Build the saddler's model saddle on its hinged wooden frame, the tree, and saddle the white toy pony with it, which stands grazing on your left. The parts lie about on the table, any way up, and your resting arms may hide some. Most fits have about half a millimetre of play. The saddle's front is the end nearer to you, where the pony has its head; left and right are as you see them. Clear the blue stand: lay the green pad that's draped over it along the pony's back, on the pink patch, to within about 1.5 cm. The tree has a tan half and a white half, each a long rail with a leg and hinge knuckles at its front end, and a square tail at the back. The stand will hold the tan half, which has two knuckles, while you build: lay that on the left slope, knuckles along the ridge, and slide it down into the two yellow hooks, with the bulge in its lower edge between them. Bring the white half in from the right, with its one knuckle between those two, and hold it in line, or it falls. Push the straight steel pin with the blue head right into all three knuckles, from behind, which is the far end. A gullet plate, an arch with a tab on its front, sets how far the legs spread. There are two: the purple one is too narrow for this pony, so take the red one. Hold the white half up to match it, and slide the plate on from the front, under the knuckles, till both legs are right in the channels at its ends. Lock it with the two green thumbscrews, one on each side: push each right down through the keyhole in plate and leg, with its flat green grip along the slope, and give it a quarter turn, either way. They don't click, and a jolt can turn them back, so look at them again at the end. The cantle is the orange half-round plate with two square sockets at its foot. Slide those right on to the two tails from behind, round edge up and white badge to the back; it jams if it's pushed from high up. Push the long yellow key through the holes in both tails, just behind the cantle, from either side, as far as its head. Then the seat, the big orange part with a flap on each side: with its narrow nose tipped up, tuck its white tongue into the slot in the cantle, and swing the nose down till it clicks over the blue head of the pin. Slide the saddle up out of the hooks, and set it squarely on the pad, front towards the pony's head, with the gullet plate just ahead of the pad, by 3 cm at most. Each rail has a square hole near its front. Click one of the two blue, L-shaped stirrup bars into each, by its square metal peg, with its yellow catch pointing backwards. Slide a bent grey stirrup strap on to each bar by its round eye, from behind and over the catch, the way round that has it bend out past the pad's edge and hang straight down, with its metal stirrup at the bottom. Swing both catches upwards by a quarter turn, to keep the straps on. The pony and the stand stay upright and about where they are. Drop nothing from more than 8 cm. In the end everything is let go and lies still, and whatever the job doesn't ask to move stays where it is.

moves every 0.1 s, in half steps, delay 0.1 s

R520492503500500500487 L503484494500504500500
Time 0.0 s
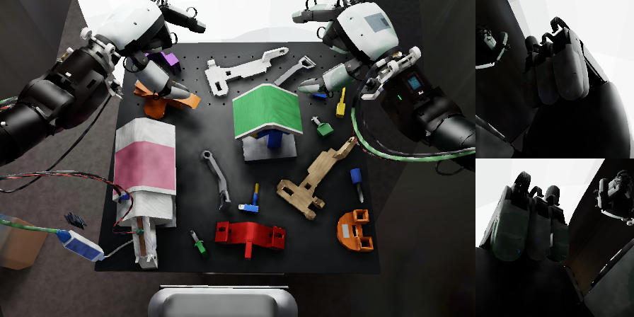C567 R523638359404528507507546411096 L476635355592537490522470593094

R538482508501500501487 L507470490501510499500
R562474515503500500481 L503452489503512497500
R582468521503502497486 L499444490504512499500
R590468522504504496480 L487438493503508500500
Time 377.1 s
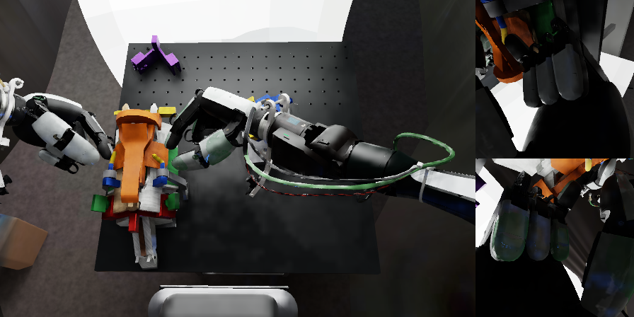C567 R469639312408487464538469413024 L442639312597491478518588544025

L513490493
L513492493
L513492490
L513492488
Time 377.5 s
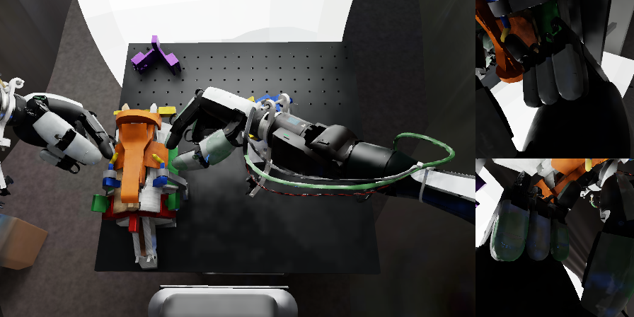C567 R469639312408487464538469413024 L443638312597492479517587545025

L513494485
L509496483
L505498487
L502498490
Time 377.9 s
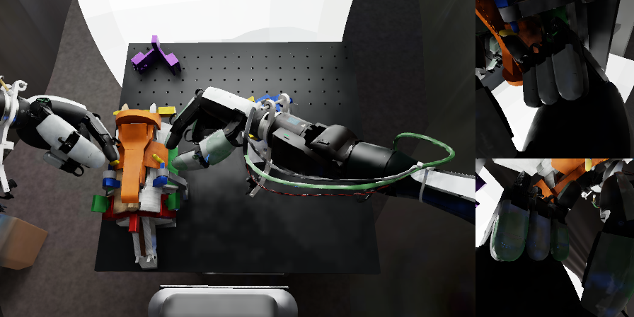C567 R469639312408487464538469413024 L445637310597490479519587545025

L503498492
L502498493
L501498499
L501498504
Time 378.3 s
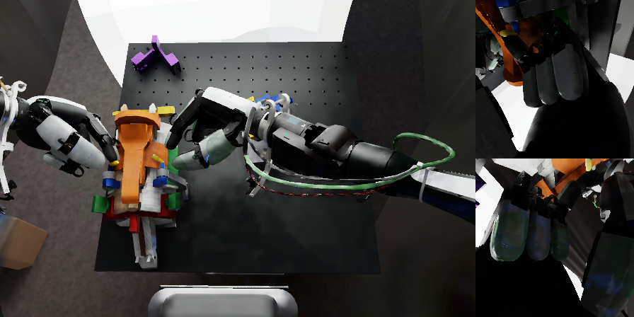C567 R469639312408487464538469413024 L445637310597490479519587546025

L501498507
L503498509
L503498511
L500500514
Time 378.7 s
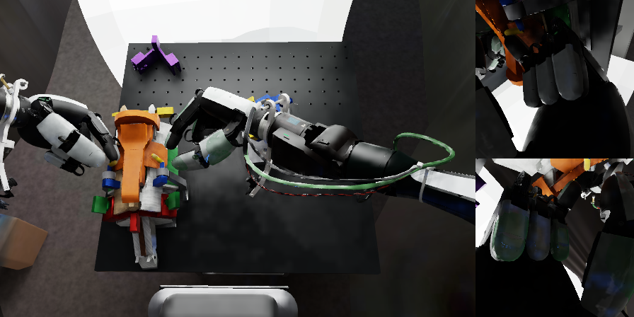C567 R469639312408487464538469413024 L445637311597489478520587544025

L493498515
L488496517
L486496517
L493498513
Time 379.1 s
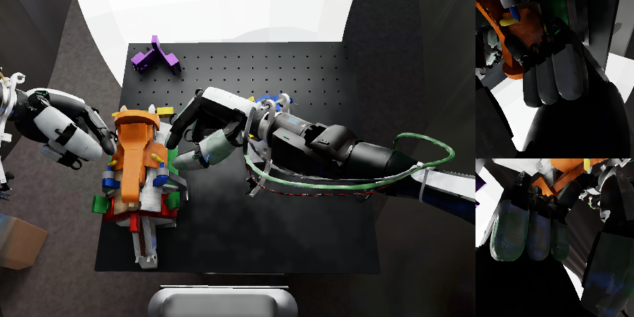C567 R469639312408487464538469413024 L443636313597489478520588544025

L496500510
L494498508
L491498511
L490498513
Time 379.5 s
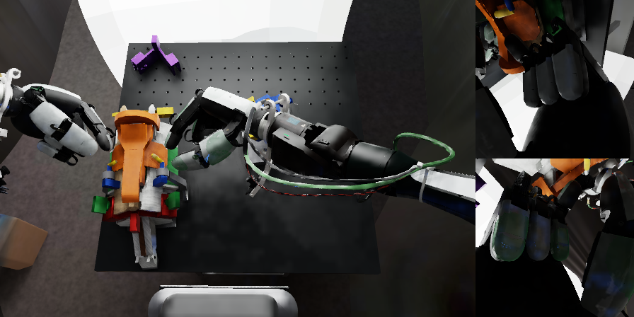C567 R469639312408487464538469413024 L441636315597489478520588544025

L493498510
L497498506
hold
hold
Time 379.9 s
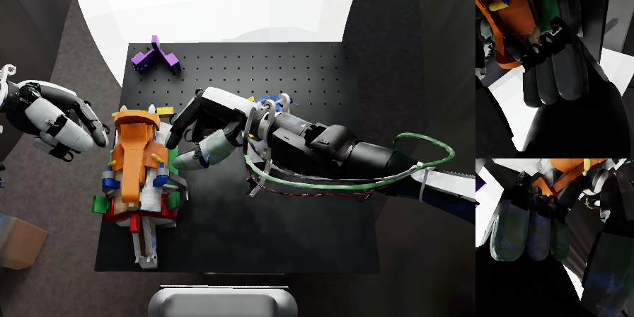C567 R469639312408487464538469413024 L440636316597489478520588544025

hold
R504492502
R510484502
R517484509510496499500
R518488516518496496500
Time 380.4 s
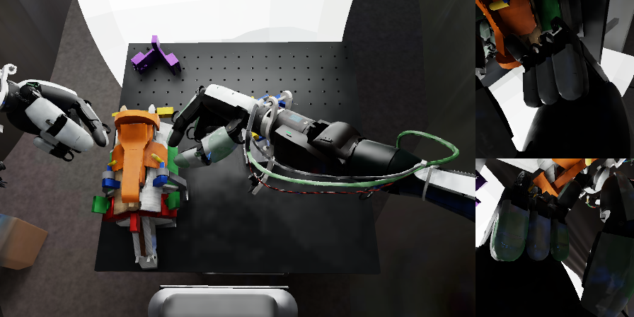C567 R471637313408487464538469413024 L440636316597489478520588544025

R511508512528492492500
R499516501530492494500
R487518493518494496500
R479512484
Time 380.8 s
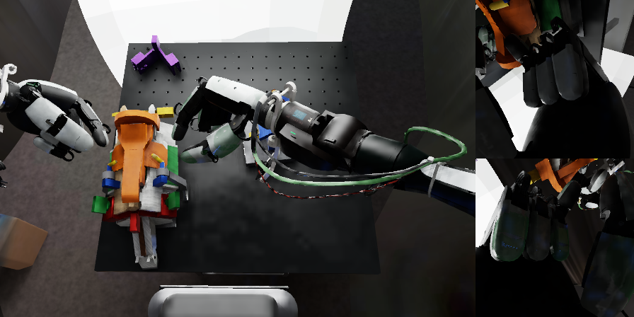C567 R472638315409499458541484410024 L440635316597489478520588544025

R476512481
R479510484
R486506488
R492504491
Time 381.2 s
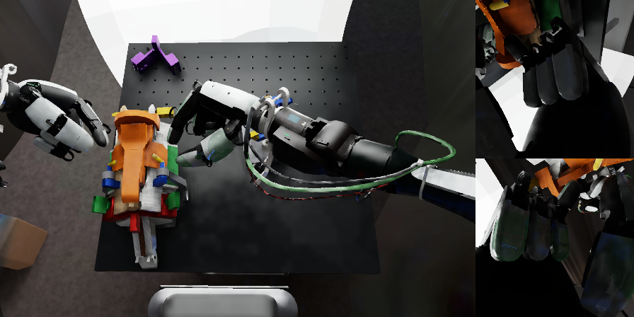C567 R470640314409499459541484410024 L440635316597489478520588544025

R496502493
R497502494
R499502496
R499502496
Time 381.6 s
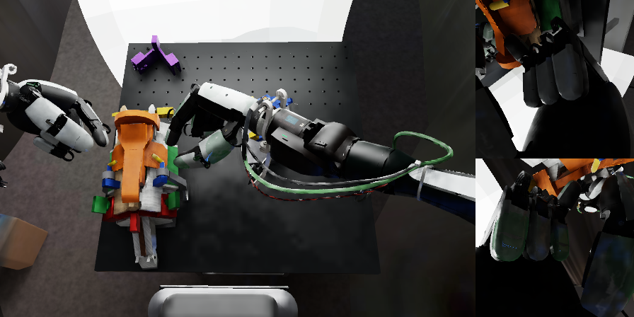C567 R469640314409498459541484410024 L440635316597489478520588544025

R499502496
R499502496
R499502496
R499502496
R499502496
R499502496
R499502496
R490508490
R482512484
R476516478
R471516475
R481510477
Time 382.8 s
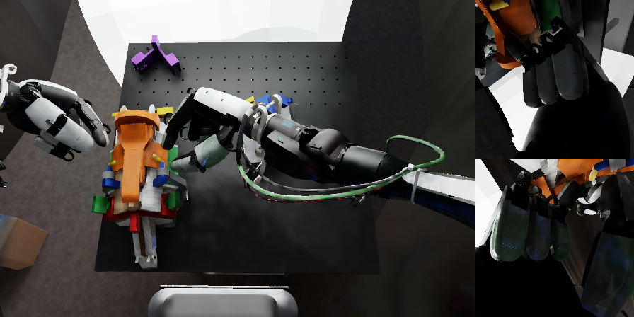C567 R467642312409499459541485410024 L440635316597489478520588544025

R489502480
R495498483
R496498484
R495496486
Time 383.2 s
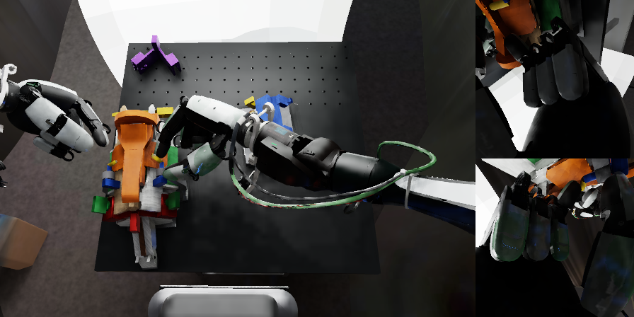C567 R465642309409498458541485410024 L440635316597489478520588544025

R492494486
R493494484
R493496481
R493500479
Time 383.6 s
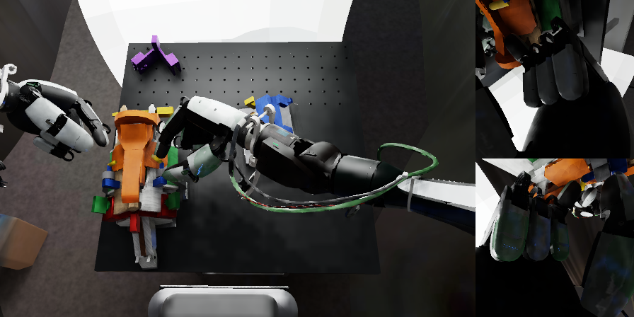C567 R465642309409499460540485410024 L440635316597489478520588544025

R493502479
R495502480
R495502483
R496504484
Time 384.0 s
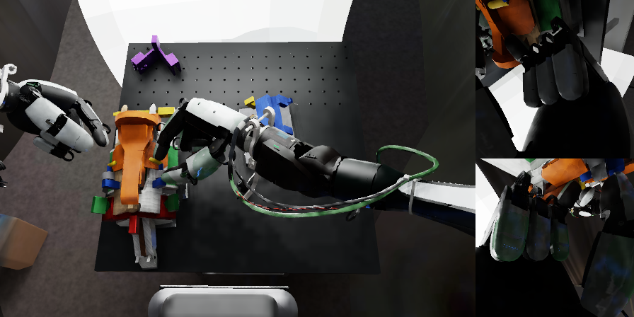C567 R465641308409499460540486410024 L440635316597489478520588544025

R496504484
R495502491
R492502497
R493502501
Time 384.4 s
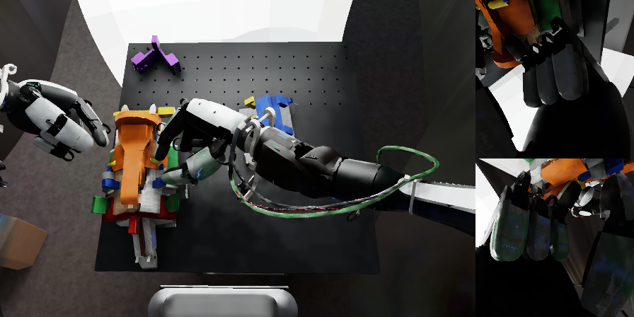C567 R465641308408498460540485410024 L440635316597489478520588544025

R494502503
R494502506
R494502508
R504496507
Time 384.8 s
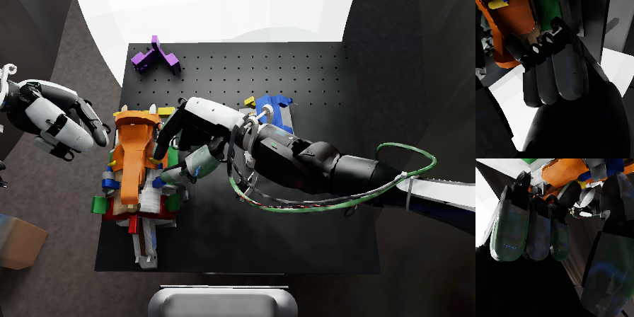C567 R464641308409498459541484410024 L440635316597489478520588544025

R511492509
R515492510
R514496509
R514496509
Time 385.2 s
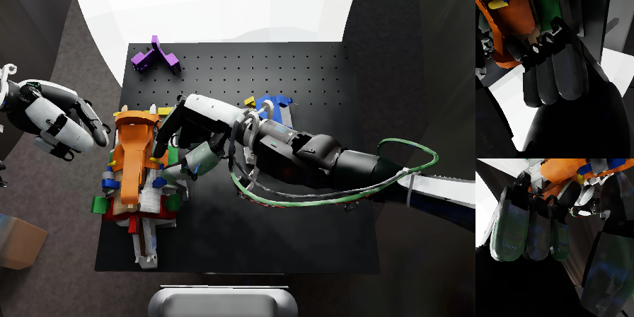C567 R465640309410497457543483411024 L440635316597489478520588544025

R514494509
R514492509
R515492510
R511494509
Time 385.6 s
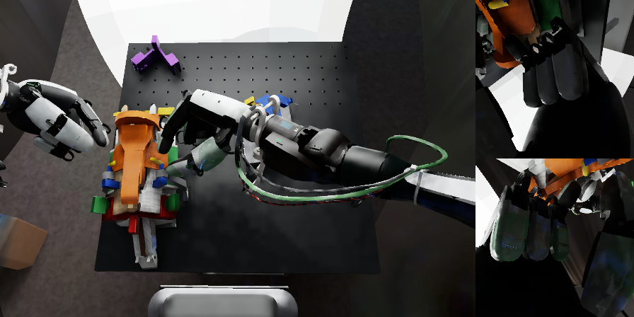C567 R467639310410497457543483411024 L440635316597489478520588544025

R506498506
hold
hold
hold
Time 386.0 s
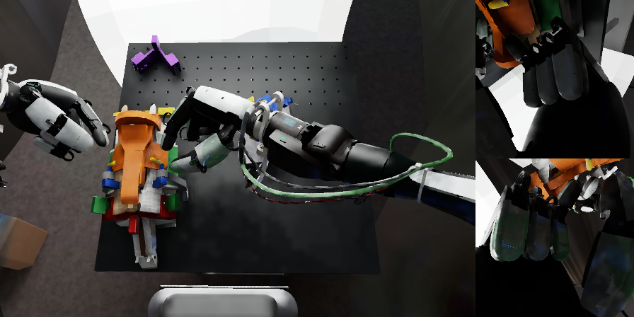C567 R468638311410497457543484411024 L440635316597489478520588544025

R509490497 L493494501
R518478496500498500500 L484486504
R527472502 L479480507
R528470506 L480478508
R547468508 L479478509
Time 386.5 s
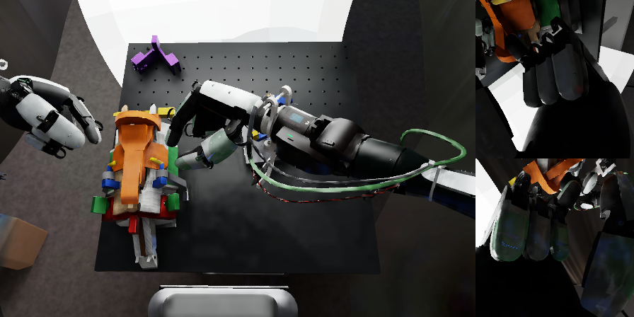C567 R471635311410497457543483411024 L437633317597489478520588544025

R565464507 L476480509
R558478508 L481486510
R562480513507502496500 L483486508
R558474508 L483484508
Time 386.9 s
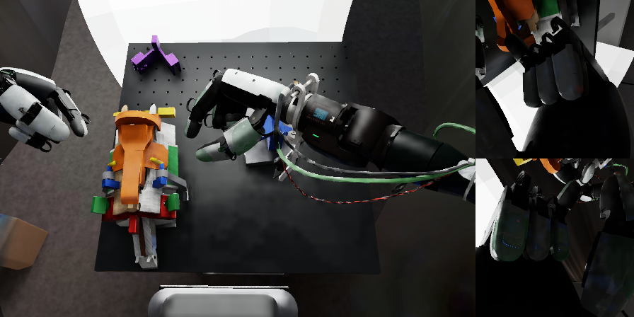C567 R480629312410496457543482411024 L433630318597489478520588544025

R554476507506500497500 L484484510
R537484506 L493490507
R532488505 L496492504
R530488502 L494494503
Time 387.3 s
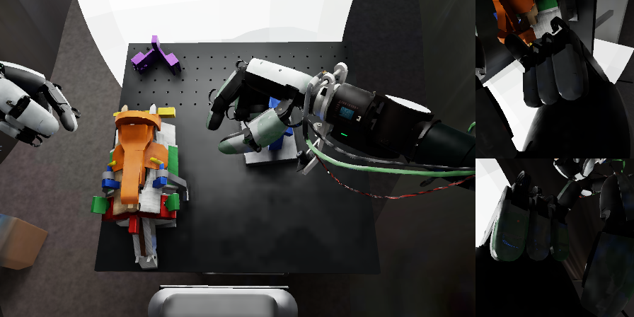C567 R488625313410497457542483411024 L430627319597489478520587544025

R525488501 L493494504
R523490500 L493494504
R518490502 L494494503
R517490500 L496496504
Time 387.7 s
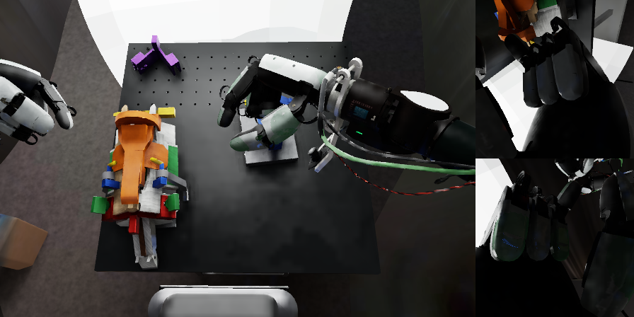C567 R492623313410497457543483411025 L429626320597489478520587544025

R516492499 L497496503
R516492499 L497496503
R514494500 L497496503
R507496499
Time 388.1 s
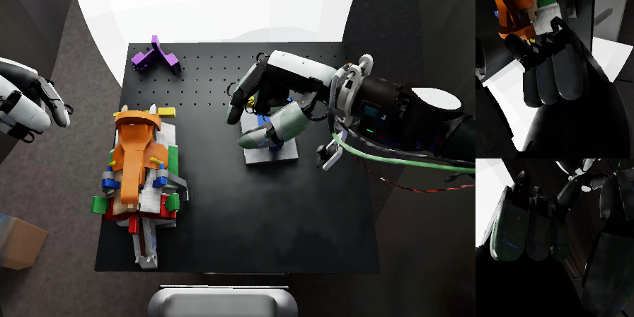C567 R495621313410497457543483411025 L428625320597489478520587544025

hold
hold
hold
hold
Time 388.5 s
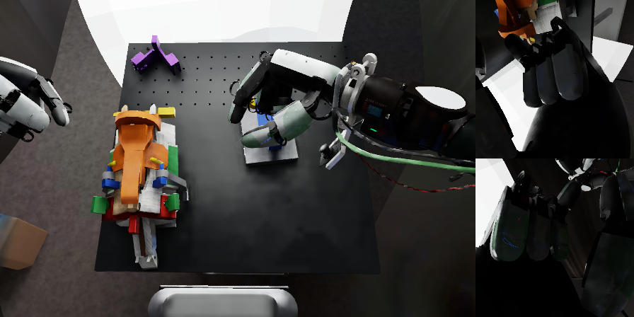C567 R496621314410498457542484411025 L428625321597489478520587544025

hold
hold
hold
hold
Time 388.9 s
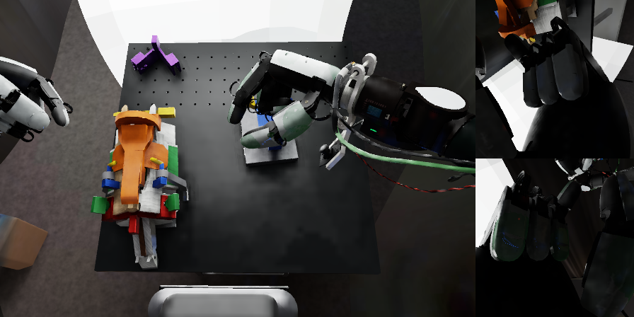C567 R496621313410497457543484411025 L427625320597489478520587544025

hold
hold
hold
hold
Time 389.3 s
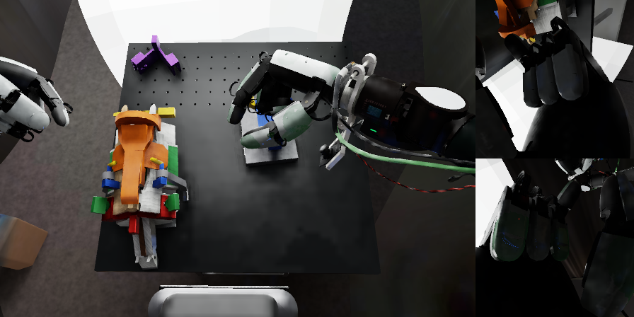C567 R496621313410497457543484411025 L427625320597489478520587544025

hold
hold
hold
